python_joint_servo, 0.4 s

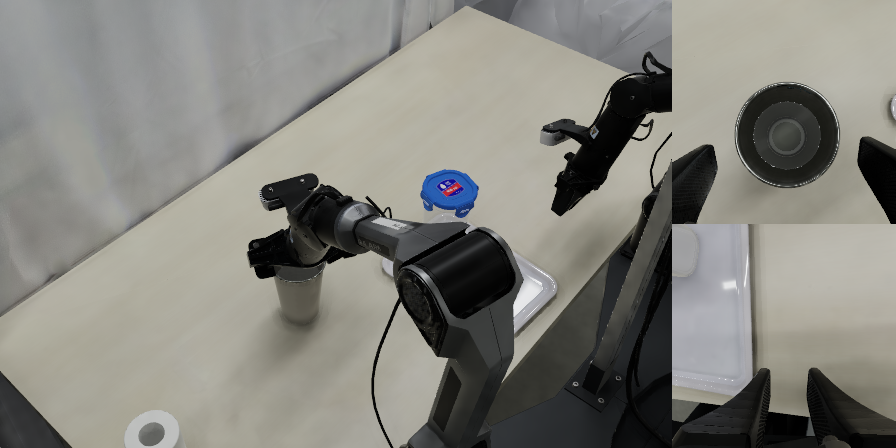R joints 2 56 -20 20 49 -6, 142 -232 103, 16 28 -95, -4 -96 -29, 25. L joints -12 86 -52 -17 31 28, 347 189 159, 45 -22 -87, -47 -88 -1, 99. Camera -183 667 964, 48 -50 -72, -73 -69 -1
right.servo_j([0.026, 0.973, -0.351, 0.354, 0.854, -0.110])
right.gripper.move(0.025)
left.servo_j([-0.212, 1.497, -0.913, -0.291, 0.534, 0.487])
left.gripper.move(0.099)

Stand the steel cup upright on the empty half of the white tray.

right.gripper.move(0.026)
left.servo_j([-0.212, 1.508, -0.926, -0.303, 0.538, 0.494])
